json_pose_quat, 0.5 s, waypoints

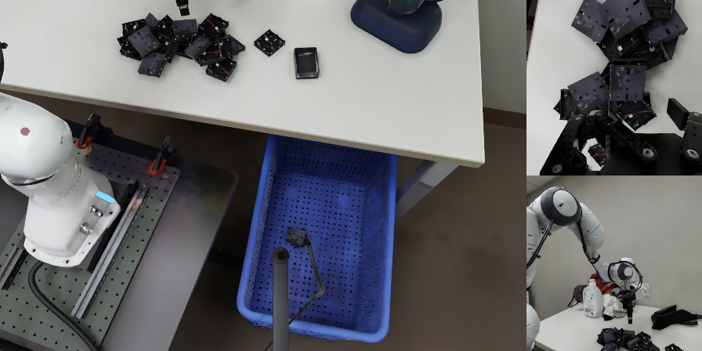R 513 -63 120, -11 -5 -99, 86 50 -12, 78. Camera -152 -481 831, 37 12 -92, 30 -95 0
{"arm": {"position": [0.513, -0.063, 0.120], "rotation": [0.035, -0.497, -0.866, 0.051], "gripper": 0.078}}

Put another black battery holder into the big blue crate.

{"arm": {"position": [0.507, -0.070, 0.123], "rotation": [0.040, -0.506, -0.859, 0.064]}}
